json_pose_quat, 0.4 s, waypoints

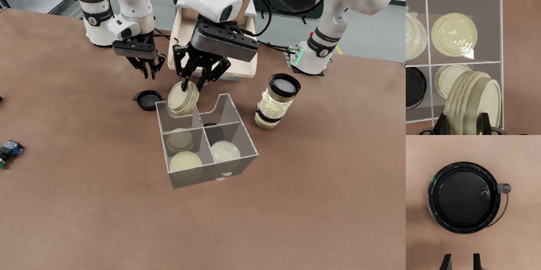R 338 -206 89, -3 3 -100, 2 -100 -3, 24. L 551 -28 242, 14 -26 -96, 31 -91 29, 37. Camera 932 5 567, -59 2 -81, -9 99 9
{"right": {"position": [0.338, -0.206, 0.089], "rotation": [0.014, -1.000, -0.009, 0.015], "gripper": 0.024}, "left": {"position": [0.551, -0.028, 0.242], "rotation": [0.139, 0.975, 0.166, 0.049], "gripper": 0.037}}

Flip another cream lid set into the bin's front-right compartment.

{"right": {"position": [0.340, -0.217, 0.087], "rotation": [0.000, -1.000, -0.008, 0.001]}, "left": {"position": [0.545, -0.035, 0.243], "rotation": [0.144, 0.974, 0.173, 0.026], "gripper": 0.000}}
